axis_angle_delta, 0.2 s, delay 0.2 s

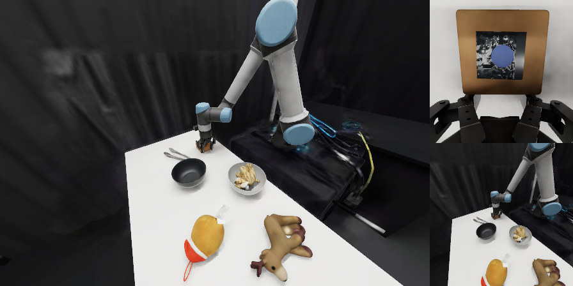R 417 -259 24, 0 1 -100, -100 1 0, 55. Camera 698 354 524, -40 -72 -56, -85 52 -6

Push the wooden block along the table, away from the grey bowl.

position: 0.0 -3.0 0.0; rotation: 0.28 0.92 -0.28 0.1; gripper: 5.5
